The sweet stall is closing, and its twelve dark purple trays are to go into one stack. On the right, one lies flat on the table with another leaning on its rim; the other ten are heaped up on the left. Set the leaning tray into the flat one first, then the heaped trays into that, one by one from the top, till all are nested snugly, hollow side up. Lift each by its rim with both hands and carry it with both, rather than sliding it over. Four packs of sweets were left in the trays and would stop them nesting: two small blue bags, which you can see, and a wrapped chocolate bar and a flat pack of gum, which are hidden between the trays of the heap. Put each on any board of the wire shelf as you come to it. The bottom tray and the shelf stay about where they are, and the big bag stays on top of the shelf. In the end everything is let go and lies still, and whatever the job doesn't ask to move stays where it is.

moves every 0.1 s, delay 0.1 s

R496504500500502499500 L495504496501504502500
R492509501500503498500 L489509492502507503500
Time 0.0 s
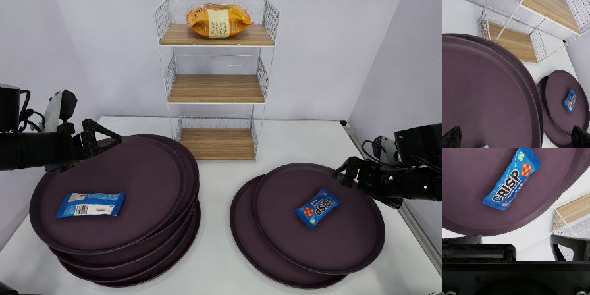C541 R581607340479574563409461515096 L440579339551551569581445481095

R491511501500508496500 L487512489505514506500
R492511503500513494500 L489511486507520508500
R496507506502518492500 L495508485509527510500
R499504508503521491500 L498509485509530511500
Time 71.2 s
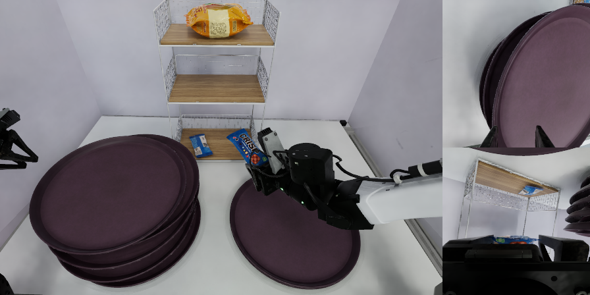C541 R524603357454532583415514448062 L392592338538586533588455517033

R488419543519515517490
R488421541519514517490
R494433531517511516490
R498440531514513515490
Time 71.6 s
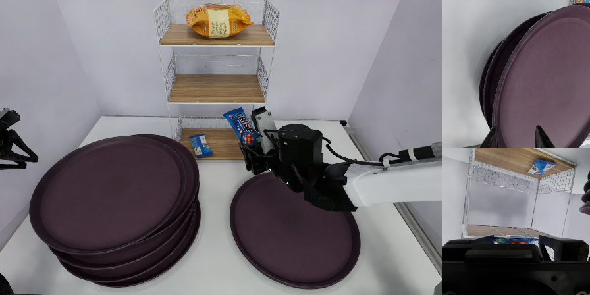C541 R520593365460524589411513456062 L392592338538586533588455517033

R494434542513516516490
R493434540513515516490
R495433541512516517490
R500440539509517516490
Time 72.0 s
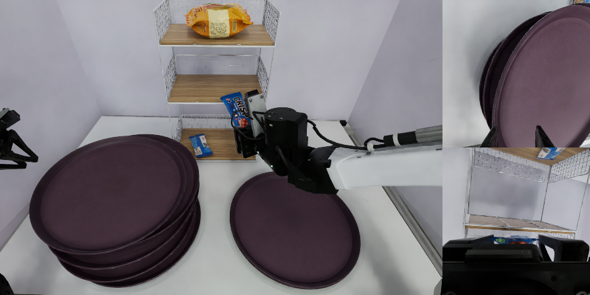C541 R516586373468520593407513465062 L392592338538586533588455517033

R498443544508519516490
R498445544507519516490
R501455539506518514490
R504461536505517513490
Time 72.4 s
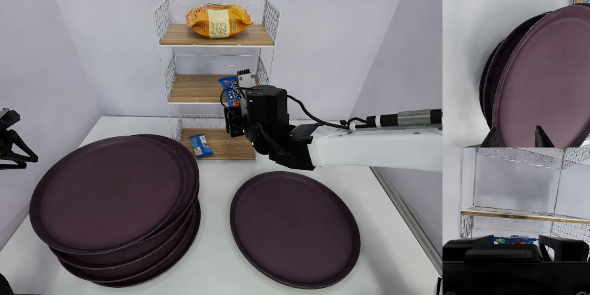C541 R512578383479519596403510476062 L392592338538586533588455517033

R506467534505515513490
R507471532505514512490
R509476531506513512490
R509478530506513512490
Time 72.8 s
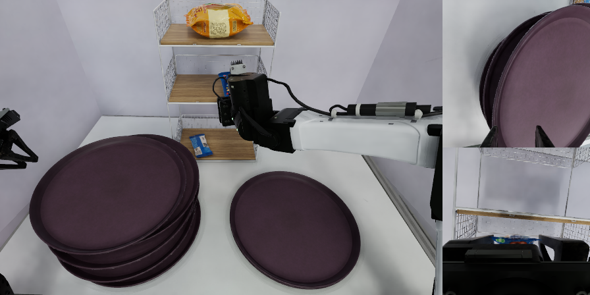C541 R510578389488524596402510485062 L392592338538586533588455517033

R509480527508511513490
R508480525509509513490
R509479523511507513490
R507472520512507514490
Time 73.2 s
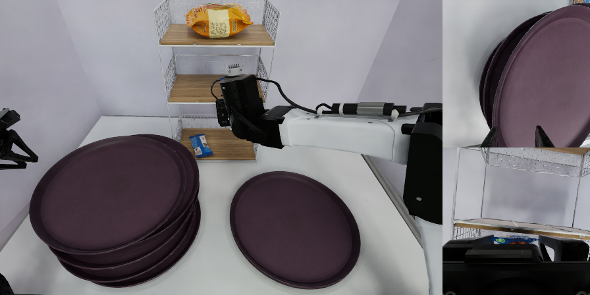C541 R510583393494528596401512490062 L392592338538586533588455517033

R507470520512506514490
R507473521512506514490
R506476522512506514490
R506478522512505513490
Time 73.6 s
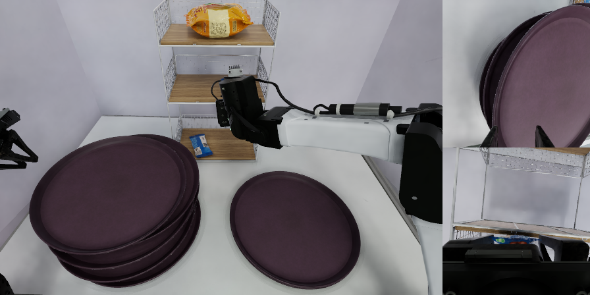C541 R510583394495527596401511491062 L392592338538586533588455517033

R506481523511505513490
R507482521511505512490
R507482520510505511490
R507482519510505511490
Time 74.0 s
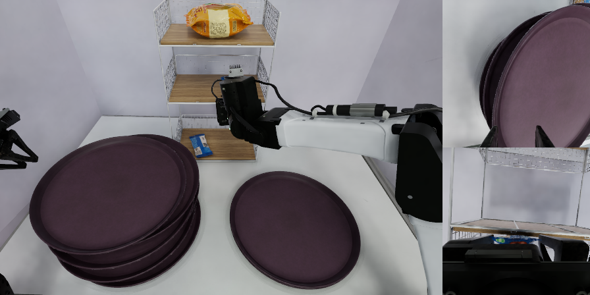C541 R510583396495525597401509492062 L392592338538586533588455517033

R507482518509504511490
R507482518509504511490
R507482518509504510490
R507482518509504510490
R507482518509504510490
R506483515509504509490
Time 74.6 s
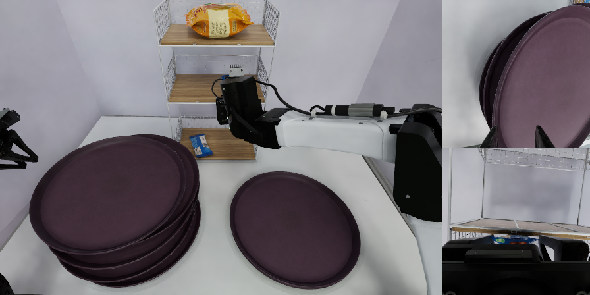C541 R511583397495524597400507494062 L392592338538586533588455517033

R503484510507503508490
R499485504506501507490
R498485503506501506490
R498485503506501506490
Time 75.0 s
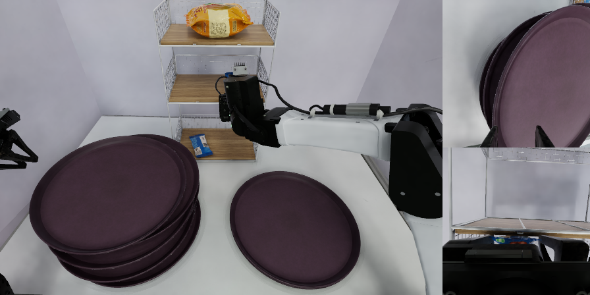C541 R512583400497522597400505496062 L392592338538586533588455517033

R498485503506501506514
R498485503506501506507
R498485503506501506505
R498485503506500506500
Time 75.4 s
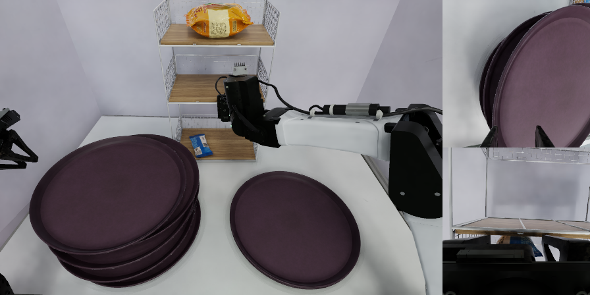C541 R512583400497522598400505496070 L392592338538586533588455517033

R499484503505501505500
R499485502505501505500
R499485503505501505500
R499484503505501505515
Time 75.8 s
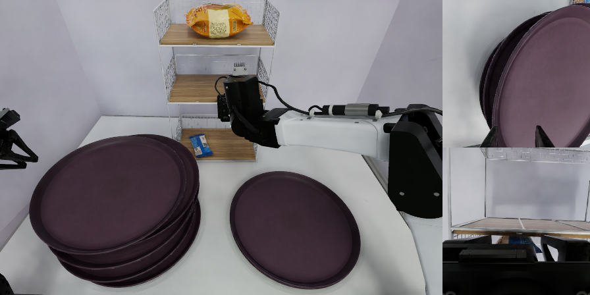C541 R512583400497522598400504496069 L392592338538586533588455517033

R499483503505501505515
R499482501505501505517
R500482499505500505508
R500481491505500505505
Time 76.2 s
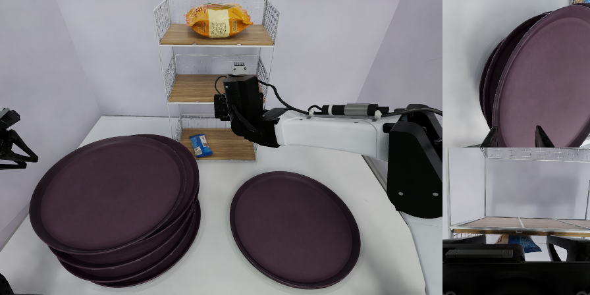C541 R512582400497521598400504496087 L392592338538586533588455517033

R500481484504500504500
R501481475504500504500
R502482468503500503500
R503479465503500503500
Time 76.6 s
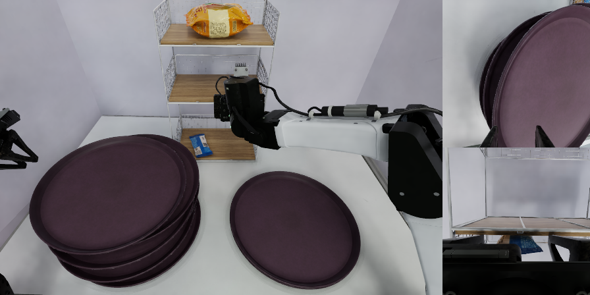C541 R513583399498520598400503497089 L392592338538586533588455517033

R499475469504499503500
R498471471505499504500
R500470474505500505500
R501471475505500505500
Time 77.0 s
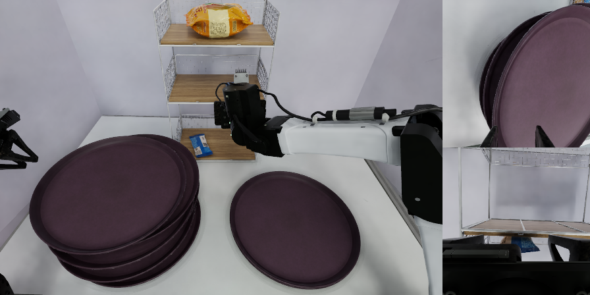C541 R513584394498521598400504497089 L392592338538586533588455517033

R501471476505499505500
R500471476505499505500
R500472476504499505500
R500472476504499505500
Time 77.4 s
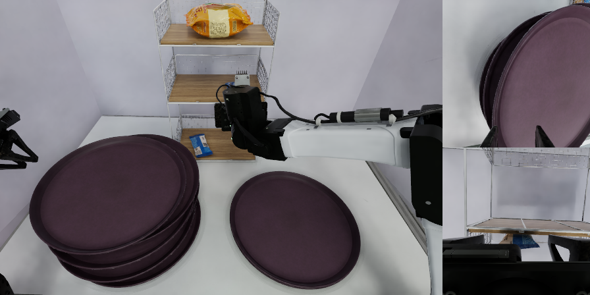C541 R513584391499521598400504498089 L392592338538586533588455517033

R500473479504499505500
R500475481504499504500
R500476484504499504500
R500477485504499504500
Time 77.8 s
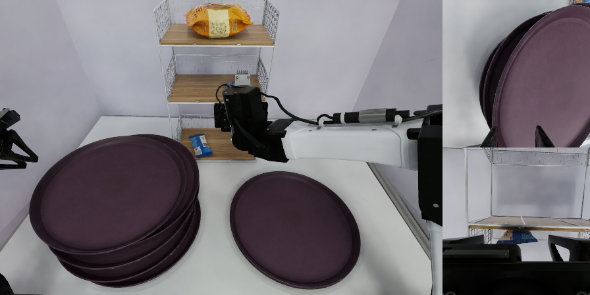C541 R513583389499521598400504498089 L392592338538586533588455517033

R500477485504499504500
R500477485504498504500
R499476487504498504500
R500479492503499504500
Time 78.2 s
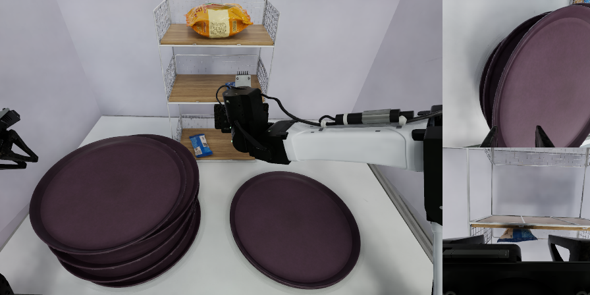C541 R513581386498520598400503498089 L392592338538586533588455517033

R501486497502500503500
R501498501
R500505502
R499507502
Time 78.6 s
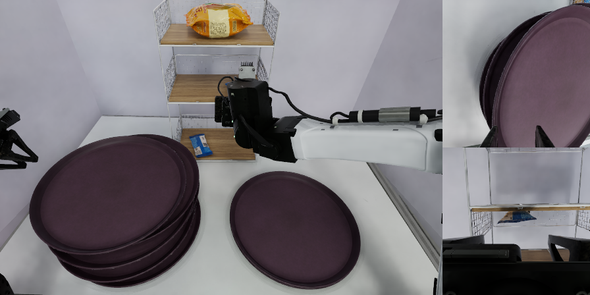C541 R513575384497516599400499497089 L392592338538586533588455517033

R499506502
R499506502
R499506502
R499506502
R499506501
R499506501
R499506501
R499505501
R499505501
R500503501
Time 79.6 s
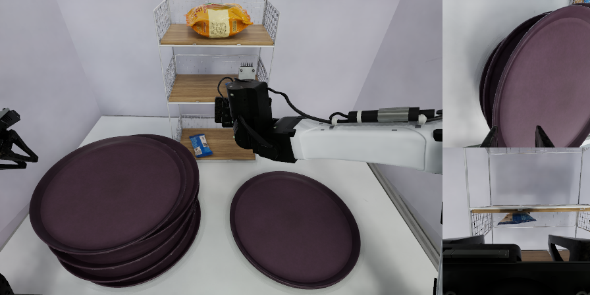C541 R513576385497517598400499497089 L392592338538586533588455517033

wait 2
R500498501
R500498500
R499488500 L500496500
R499479499 L500492500
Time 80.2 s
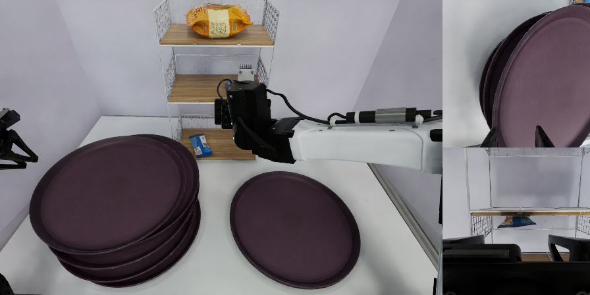C541 R513577385497518598400500497089 L392592338538586533588455517033

R494481492493497505500 L500489500
R490485484487495509500 L500485501
R484500472481493512491 L499487502501502502500
R478511461477491513491 L500491503501503502500
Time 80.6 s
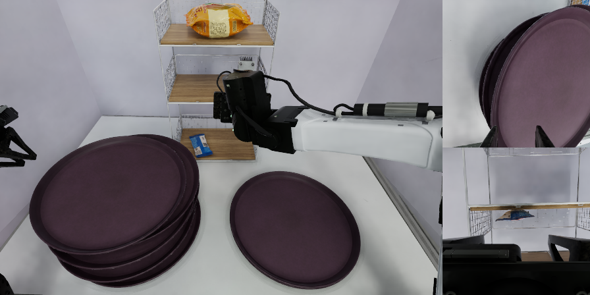C541 R512574384496523597400496497088 L392590338537586534588455517033

R475517454476490513485 L500499505500506504500
R475516451476491514490 L500504508500508505500
R482508461482493512494 L498505508500508505500
R483506462483495512491 L496507510501508505500
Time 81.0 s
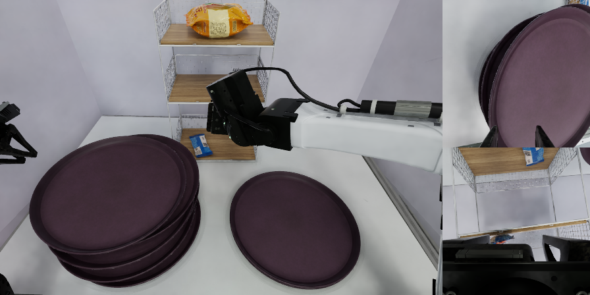C541 R504582374486544589401486491072 L393589339537587533589457514033

R481506462483495512491 L495506512502508506500
R481502464484495511494 L496505513502508506500
R477504461483494511491 L496506514503509506495
R476509459482494511492 L495506514503509505495
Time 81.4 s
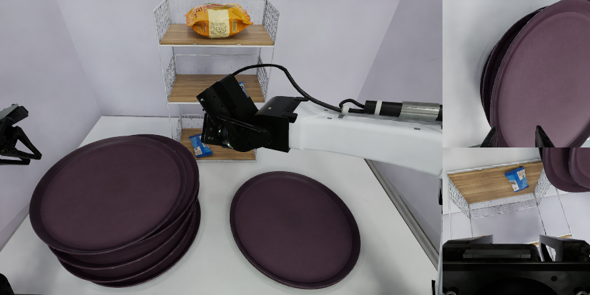C541 R500586364478556580403476491063 L393592340537588529591459509032

R477511462483495509494 L494505513504508505500
R475515460481495509492 L495505513504509504500
R473516459479495509492 L496505514504510504500
R478515466482496507495 L497504513503509504500
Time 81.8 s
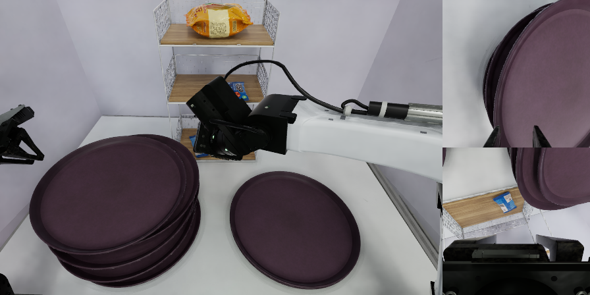C541 R493589355470565569406466491052 L393594342538588528592460503029

R478516466479495507492 L498505513503510503500
R478515464477494508492 L498504513504511502500
R477512463475494509491 L497505513504511500500
R477512461473493510500 L497505514504511499500
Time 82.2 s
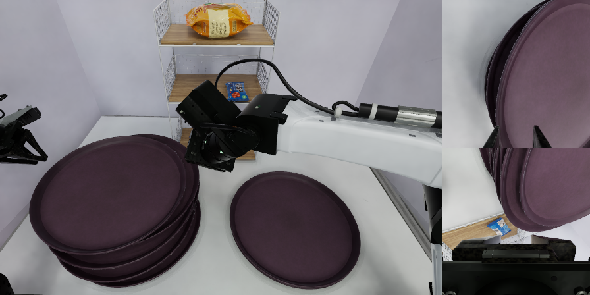C541 R487594347463575555409458496042 L393596344539589525592461496029

R478511462472493510500 L498505514505510497500
R480511463471493510500 L500503514505509496500
R482510466471494510500 L500503513505508495500
R484510469470494509500 L499502514506508494500
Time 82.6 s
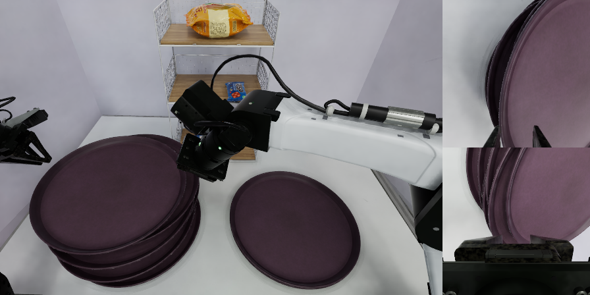C541 R482597338453582534414450503039 L393598346543588522590459488029

R486509473472495509500 L498502513506507493500
R489508478473495509500 L498502513506507493500
R493511483476496508500 L498502511505505494500
R494512486480496507500 L498503509505503496500
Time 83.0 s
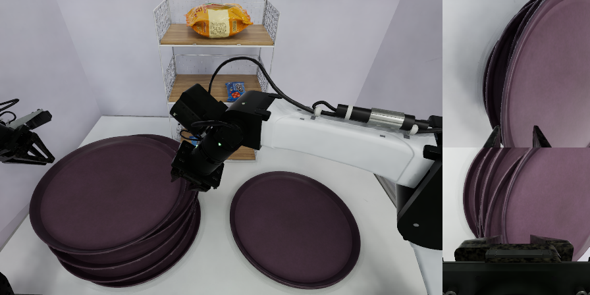C541 R478601332447584512417445513039 L393601348548585521587455482029

R496515489486497505500 L498504507504502497500
R496519491491497504500 L497506506504501498500
R497518492494497502500 L498506504502501498500
R497516495496498502500 L498508503
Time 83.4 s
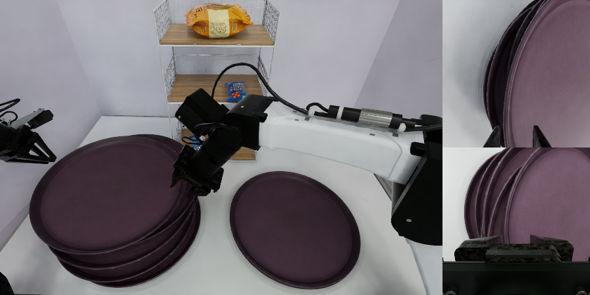C541 R477605329444583501419445519039 L393601349550584522586455479029

R496511497498498503500 L499508502
R497513498498499503500 L499510502
R499515497498499502500 L499510501
R498512497498499502495 L499512501
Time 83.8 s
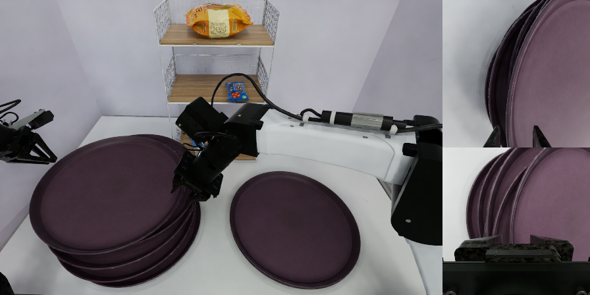C541 R477609329444583500419445520039 L393602350549584523587455478029

R496509497498498502495 L500513501
R496506497499498503500 L500513501
R497506496499498502500 L500510501
R498507496 L499507502
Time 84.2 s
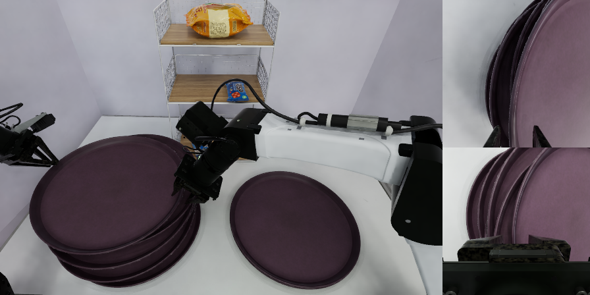C541 R476610329443582500420444520034 L393604349550584523587455478029

R499506496 L500506502
R499505496 L500506501
R499505496 L500506501
R500505496 L500505500
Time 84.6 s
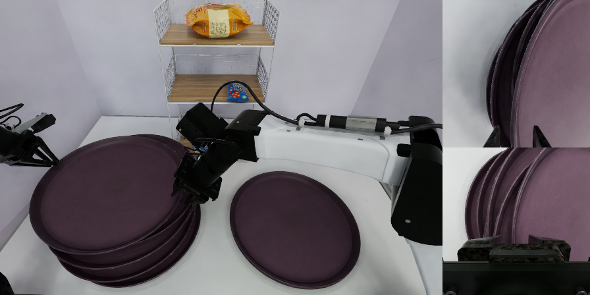C541 R476611329443582500420444520034 L393605350550584523586455478029

R499502497 L500503500
hold
hold
hold
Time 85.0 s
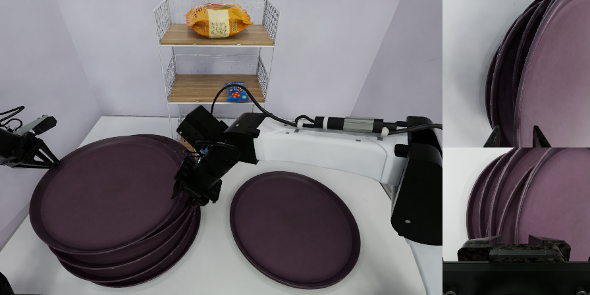C541 R476612328442582498420444520034 L393606350551583522585453478028

hold
hold
R498501502500500500485 L500501500501500500490
R496503503500500501485 L501502500501500500490
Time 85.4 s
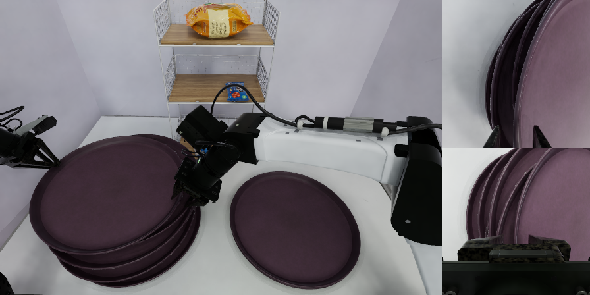C541 R476612328442582498420444520032 L393606350552583523585453478027

R495505503500500501490 L502503501501500501493
R495504502500500501494 L501501502501500501494
R496503502500500501494 L501499502501500501494
R497501501 L501498501
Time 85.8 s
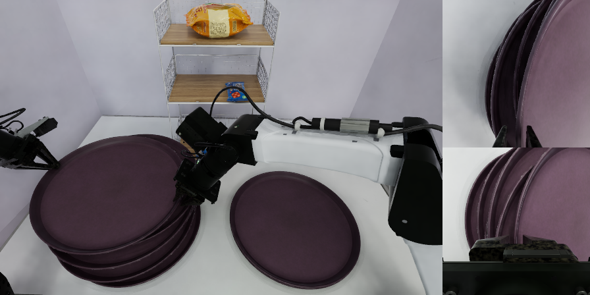C541 R475613328442581498420443520017 L393607350552582523585453478015

R498501501 L501498501
R498501501 L501498501
R499501501 L501498501
R499501500500500499495 L501498501500500501495
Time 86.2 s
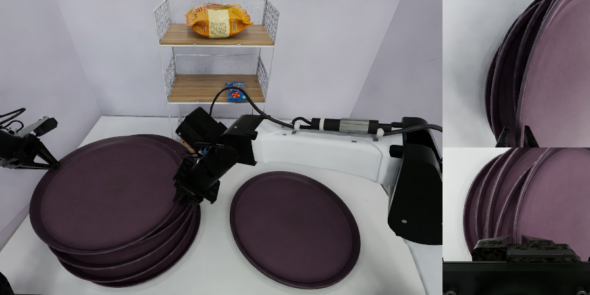C541 R475613329441581498421443520015 L393607350552582523585452478014

R499500500500500499495 L501497501501500501495
R500499501500500500487 L499497501501499501487
R500496501501500500490 L497498501501499502491
R500499501500501500493 L498500501501500503494
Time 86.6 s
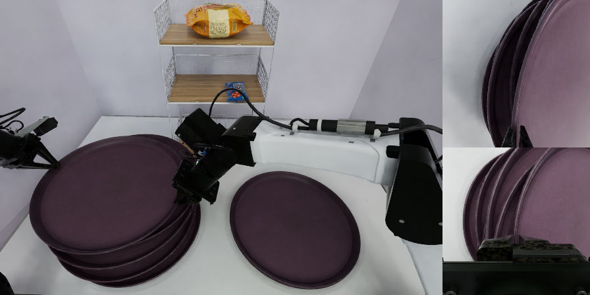C541 R475614329441581498420443519007 L394607350553581523584451479006

R498501501500501500493 L500502501501501503494
R498501502500502500493 L500502501502501503494
R499501502 L499502501502501503494
R499501502 L498502501502501503494
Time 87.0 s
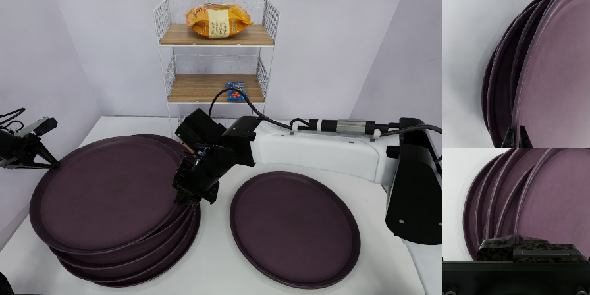C541 R475614329441581498420443518007 L394607350553581523584451480006

R499501503 L498502501502501503494
R499501502 L498502501501501503494
R499501502 L499502501501501503494
R499501502 L499502501501501503494
R499500503 L498502501501501503494
R499500503 L498502501501501503494
R499500502 L498502501501501503494
R499500502 L499502501501501503494
R499500502 L498502501501501503494
R499500502 L498502501501501503494
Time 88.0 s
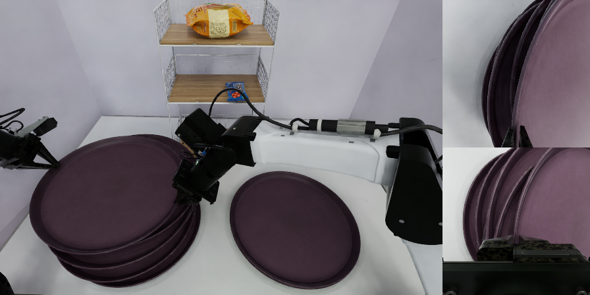C541 R475614329441581498420443518007 L394607350553581524585451480006

R499500502 L498502501501501503494
L499502501501501503494
R499493501500501500494 L499494500500501501494
R500485500 L500486500500500500494
R502477500500500500493 L502477499
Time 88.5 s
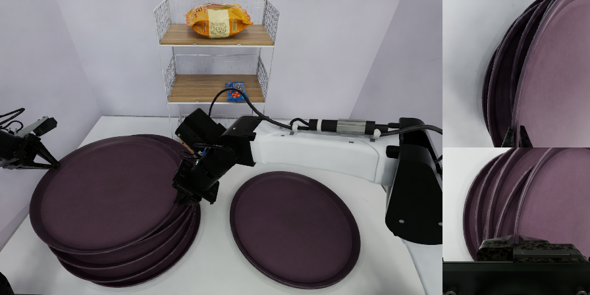C541 R475614329441581498420443518007 L394607350553582524585451480006

R505470501 L504469499
R519468501500499501493 L518465499500499500494
R533468499 L532464497
R537472498 L536468495
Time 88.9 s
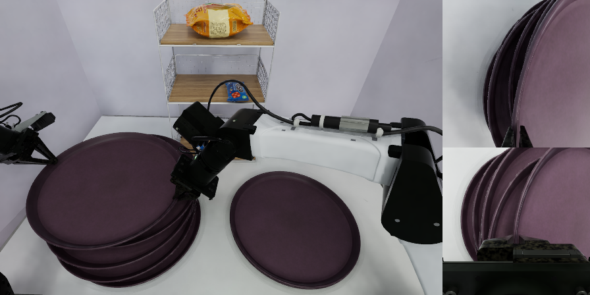C541 R475611329442581497420443519007 L394604351551583524586453480006

R546470497501498502493 L544468494500498498494
R549471497501497503493 L548471494501498497494
R554475498501497503493 L552474494500498497494
R540480499502497502493 L539481494500498496494
